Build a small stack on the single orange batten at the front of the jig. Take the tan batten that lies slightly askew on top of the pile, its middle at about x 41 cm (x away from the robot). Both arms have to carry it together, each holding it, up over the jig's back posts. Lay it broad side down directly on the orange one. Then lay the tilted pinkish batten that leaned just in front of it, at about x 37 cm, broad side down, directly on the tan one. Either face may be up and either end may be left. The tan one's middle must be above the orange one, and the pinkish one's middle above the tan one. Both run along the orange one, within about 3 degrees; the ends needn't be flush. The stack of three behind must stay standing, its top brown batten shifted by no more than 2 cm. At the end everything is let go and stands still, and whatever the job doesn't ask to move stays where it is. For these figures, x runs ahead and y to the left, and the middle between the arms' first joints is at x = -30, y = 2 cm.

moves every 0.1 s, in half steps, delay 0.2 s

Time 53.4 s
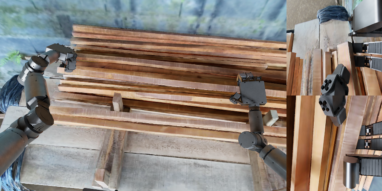C559 R620719387503592539447535423030e631677262 L402716416491587451462543582019e417651315

L502522498505500495490
R500500500500500496490 L500518498505500495491
L502516500506500497491
L502516498504500498491
R500500500500500496490 L500514500504500498491
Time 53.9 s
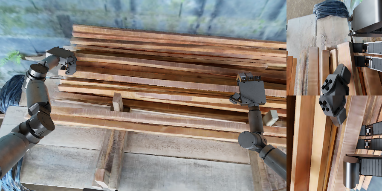C559 R619719387505592539448536423029e631677262 L402721416494590456463539584018e416655312

L500512500504500498491
L500506500
R500500500494500499490 L500506500506500499514
R500500500488500500490 L500506500512500499509
R500502498482500500490 L502502498520500496524
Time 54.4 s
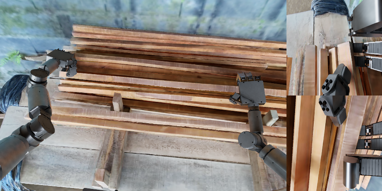C559 R619719387506593536448534421029e631677262 L402723416495592461464535586017e416660309

R500502498478500501490 L502498498526500497516
R496502500482500504490 L504498498520500496519
R494502501489500505490 L504498498511500495515
R496500500490500503490 L502496498512502497506
R498500500492500503490 L502498498510502497500
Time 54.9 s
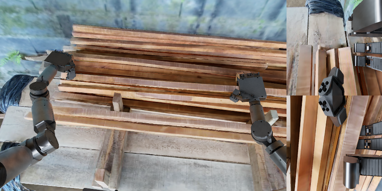C559 R620719387506597523448523418029e632677261 L401722416497597476464521591043e417668302

R498500500492500501490 L502498498508500497500
hold
R498498500496500502490 L502498498508502497510
R500500500494500501490 L502496500512502499510
R498500500492500501490 L502496498512502499505
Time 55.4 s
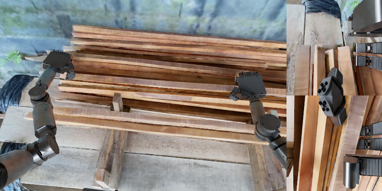C559 R619719387505598517447517417029e633676262 L401721416498599484466514593048e418670299

R498500500492500501490 L504496498512502497500
R498500500494500501490 L502498498512502497500
L502498500508500497500
R500498500496500500490 L502498500510500497500
R500498500494500501490 L502496498516504496500
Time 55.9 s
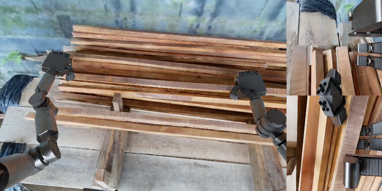C559 R618719387504599511447512416029e635673265 L401719416498600495467504594052e419673297

R500500500494500501490 L502496498518504496500
L502498498510502497500
hold
hold
hold
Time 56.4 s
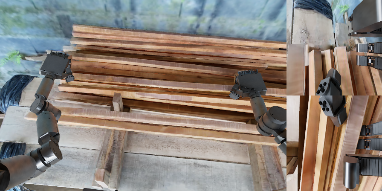C559 R618719387503600508447509416029e637672266 L402718415500600505470495595052e420674296

hold
hold
hold
L498506500504500498500
L496510502506500497500
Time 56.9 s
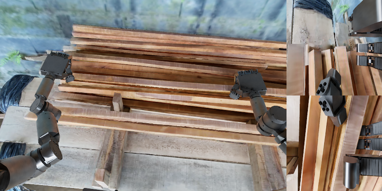C559 R618719387503600508447508416029e637671266 L402718415500600505470495595052e419674296

L496508502505500495500
L498508500503500496500
L496506500503500496500
L496508502503500496500
L496506502504500498500
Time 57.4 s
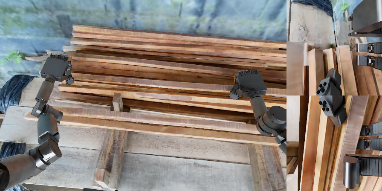C559 R618719387503600508447508416029e637671267 L401722415504600509470493595052e419673297

L498504502504500498500
hold
L500502500502500498493
L500504502500500500493
L500504502
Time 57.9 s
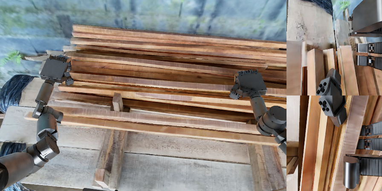C559 R618719387503600508447508416029e637671267 L401724415506599511470491595047e417671299

L500502502
L500504502
L500504502
L500504502
L498504502
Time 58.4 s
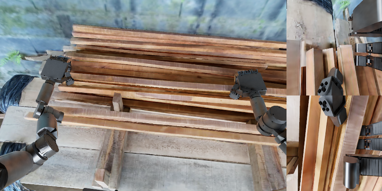C559 R618719387503600508447508416029e637671267 L401724416506599511470491595044e416670300

hold
L500502500500500500493
L500504500500500500493
hold
L500502500500500500493
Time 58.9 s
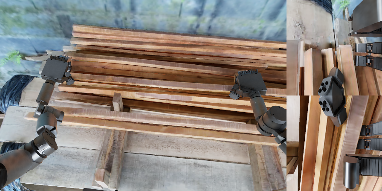C559 R618719387503600508447508416029e637671267 L401725416506599511470491595035e416669301

L500502500500500500493
L500500500500500500471
L500500500500500500473
L500502500500500500480
L500502500500500500480
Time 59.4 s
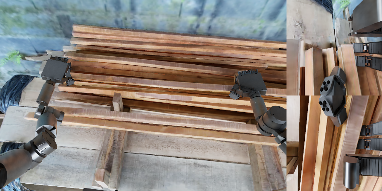C559 R618719387503600508447508416029e637671267 L401725416506599511470491595030e416669302

L500500500500500500480
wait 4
R498494498 L498488498
R496488499500498502490 L496476497
R496488499 L495476495499500504490
R498488498498500502490 L496476497
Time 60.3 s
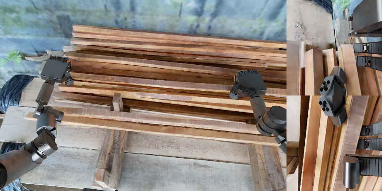C559 R618718387502600508448508415028e638671267 L400722416506599511470491595029e416671300

R496490499 L496478497
R496488497 L495476495
R496488497498500502490 L495476495500500504490
R498488498 L496476497
R498488498500500502490 L496474497498500502490
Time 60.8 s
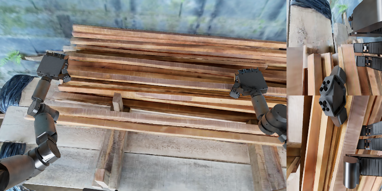C559 R616715386501600506448506415028e641669267 L399715415504599511470491595029e418674295

R496488499 L496476497
R496488497498500502490 L495478495499500504490
R493488495 L493476493
R493486495500500502490 L493476491
R493488495 L493476491499500504490
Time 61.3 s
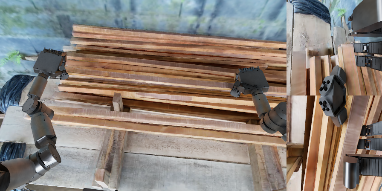C559 R615711385499600506448504415028e643667268 L398708413502600510470491595029e418676292

R495490495498500502490 L493478493
R493488493 L491480491
R491488489 L490482487
R491488489498500502490 L490480485498498502490
R491488489 L488480485
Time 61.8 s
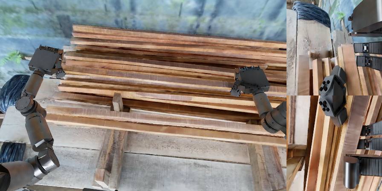C559 R613708383498600505448503415028e645666268 L396703411501600509470491595029e417678290

R491488489 L490484485
R491490489498500502490 L490484483498500502490
R490490487 L488484483
R488488485 L486486482
R488490485498498500490 L488486481498500502490e484508486
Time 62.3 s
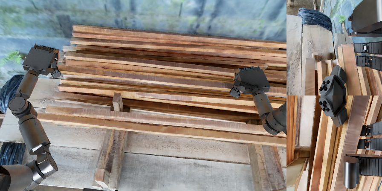C559 R610705380497600504448501415028e647666267 L393697407500600508469492595029e414680287

R488492487 L488486483
R488490487 L488486481
R488488485498500502490 L488486481498498502490
R490490485 L488486481
R488490485 L488486481
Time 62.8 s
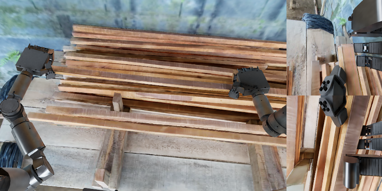C559 R607702376496600502448500414027e648665267 L390693402499600507469493595028e412682284

R488490485 L488488481498500500490
R488492483498498500490 L488488481
R488492481 L485490480498500502490
R488492481 L485490478
R488494481498500502490 L487490477
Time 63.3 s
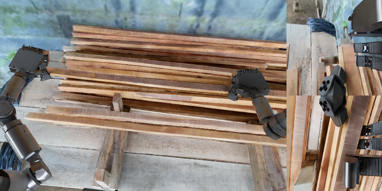C559 R604699372495600501449499414027e649665266 L386689397498600506468494595028e410683282

R488494483 L487492479498500500490
R488494481 L487494479
R487496477498500500490e504496500 L487494477498500502490
R487498477e504496500 L487496477
R489498477 L485496478498500500490
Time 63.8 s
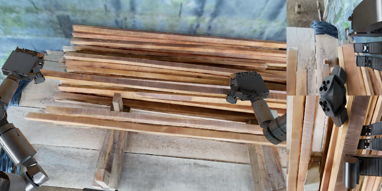C559 R600698366494600500449497414027e649666265 L383687390498600504468495595028e407685279

R489498479498500500490 L487498477
R487498477 L487498477
R489498477 L487500477498500500490
R489500477 L487502475
R489502475498500500490 L487502475
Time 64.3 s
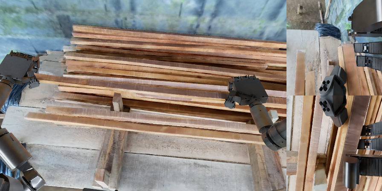C559 R597697360494600499449496414027e650667264 L379686385498600503468497595028e404686276

R489500477 L487502477498500500490
R487500477 L487500479e475504479
R487500475498500498490e484522486 L487500477e472504473
R489502475e482522484 L487502475498500500490
R487502475 L487502475
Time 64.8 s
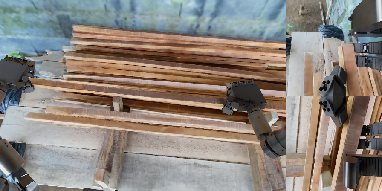C559 R593697353495600497450495414027e648670261 L376687378498600501469498595028e400687270

R489502477498500500490 L487500479
R489502477 L487502477498500502490e474502473
R489502477 L487502475e468502468
R489504475498502500490e479526478 L487504475
R489504475e475528475 L487504477
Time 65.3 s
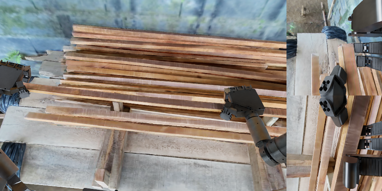C559 R590697347494600496450494414027e644674257 L373687372498600500469499595028e395688264

R487504475 L487502479498500500490
R489508479 L489502479e470496471
R489512479498500502490 L489502479e467496464
R489512479 L489504479498500502490
R491514479e477524465 L489504479
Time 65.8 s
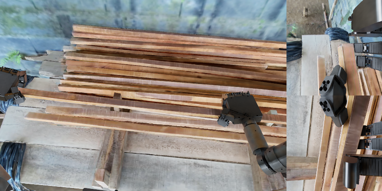C559 R587699341493600495449492414027e640679252 L370688366498600499468500595028e390688258

R492514481e475526461 L490504481
R492520483498500502490 L492504485500500504490e478494468
R495522489 L495504489e474494467
R495522491500500502490 L495506491
R497518490e488514469 L495504491500500504490
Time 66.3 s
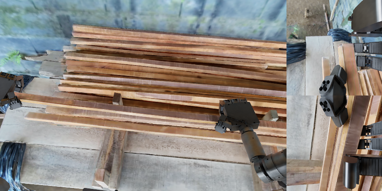C559 R585703337492599495449491414026e637684245 L367689362496600499468500595028e387687251

R497516490e486514469 L497504492
R497518492500500502490 L497504494e481492478
R498512496 L495502495e475490477
R500512496 L498502496
R500512498 L500502498498500502490
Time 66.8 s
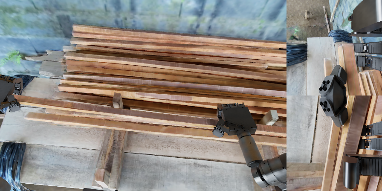C559 R584707335490599495450490414026e635685240 L367690360495600499468499595027e384686247

R500510500500500502490
R500512500e492506483 Le484492486
R500510500e488508483 L498502500500500502490e482492484
R500510498
R500508500
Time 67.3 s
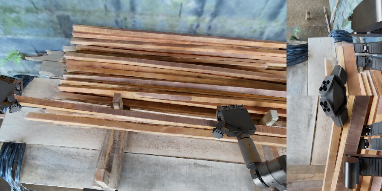C559 R583710335489599495450490414026e635686238 L367689360493600499469499595027e381685245

R500508500
R500506500500500502490 L500502500500500502490e482490482
R500504500 Le480490482
R500506500
R500506500
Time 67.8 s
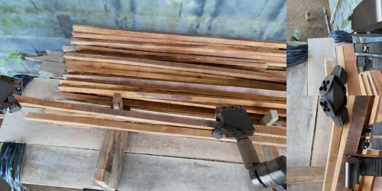C559 R583712335488599495450490414026e634687236 L367690360492600499469499595027e380684244

R502504500 L500502500
R502504500
R500504500 Le484490486
R500506500 L500500498500500502490e482490484
R500506500
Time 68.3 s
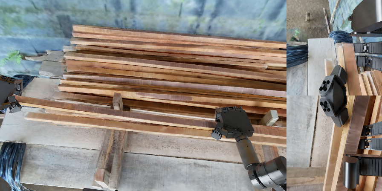C559 R583713335488599495450490414026e634687235 L367690360492600499469498595027e379683243

R500504500
R502504500
R502504500
R500504500500500502490
Le487492490
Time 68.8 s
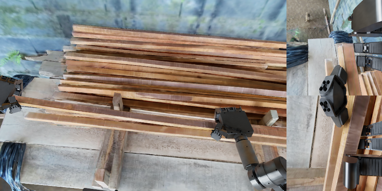C559 R583714335487599495450490414026e634687235 L367690360491600499469498595027e377682242

Le489492491
hold
hold
hold
hold
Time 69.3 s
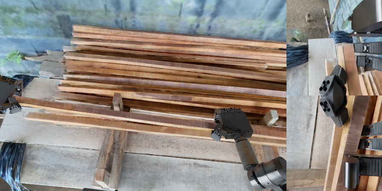C559 R583715334487599495450489414026e634687235 L367690359491600499469498595027e375681241

hold
hold
hold
R500508496516504498490 L500504502516502500490
R499516490532506498490 L500506502532506498490
R499520490520502498490 L504508498519502494490
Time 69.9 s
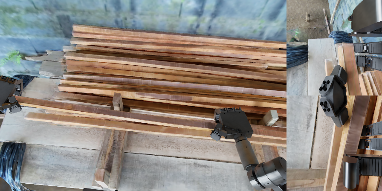C559 R583714335486599501449494414026e633687232 L367690360489599505470492595027e377682240

R499522492 L506506497505500493490
R500508500500500500524
R500500500500500500524
R500494500500500500540
R500490500500500500519
